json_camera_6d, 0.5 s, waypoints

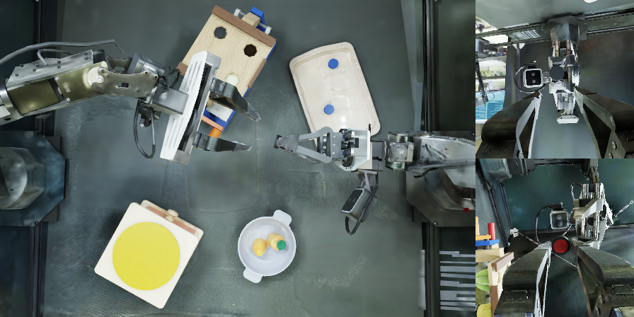R 71 -23 594, -100 -2 -4, 4 -7 -100, 20. L 16 -40 563, 80 29 52, 29 -95 9, 35. Camera 856, 0 -6 -100
{"right": {"position": [0.071, -0.023, 0.594], "rotation": [-0.017, 0.998, -0.067, 0.038, -0.066, -0.997], "gripper": 0.020}, "left": {"position": [0.016, -0.040, 0.563], "rotation": [-0.525, -0.082, 0.847, 0.287, -0.954, 0.085], "gripper": 0.035}}

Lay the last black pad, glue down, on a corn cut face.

{"right": {"position": [0.068, -0.024, 0.589], "rotation": [-0.015, 0.997, -0.074, 0.051, -0.073, -0.996], "gripper": 0.000}, "left": {"position": [0.050, -0.029, 0.587], "rotation": [-0.525, -0.083, 0.847, 0.287, -0.954, 0.084], "gripper": 0.036}}
